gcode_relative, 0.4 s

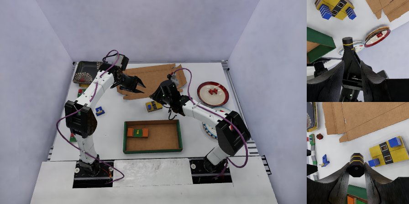R 362 -23 151, 74 37 -56, -7 -78 -62, 23. L 378 46 195, 18 -51 -84, 85 -35 39, 28. Camera -158 4 953, 51 -2 -86, -3 -100 1

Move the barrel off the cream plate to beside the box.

T1 G91 G1 X0.4 Y-0.2 Z-0.3 A-0.1 B-0.1 C0.1 S0.0
T2 G91 G1 X0.8 Y0.4 Z-0.6 A0.0 B0.3 C0.0 S27.9
